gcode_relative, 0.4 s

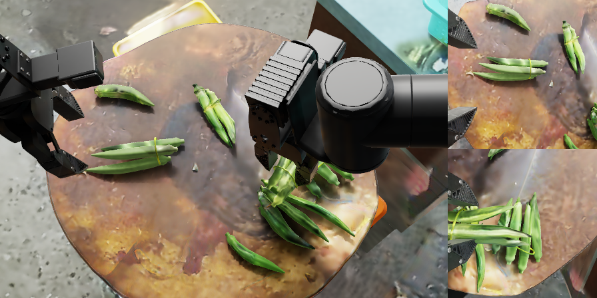R 406 -150 214, -6 -10 -99, -70 -71 11, 45. L 494 153 271, -1 -26 -97, -100 4 0, 80. Camera 148 11 957, 39 -9 -92, -21 -98 0

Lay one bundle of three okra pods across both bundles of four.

T1 G91 G1 X0.0 Y-0.1 Z-10.2 A-0.4 B0.2 C-0.1 S38.7
T2 G91 G1 X0.0 Y0.0 Z0.0 A0.0 B0.0 C0.0 S78.9
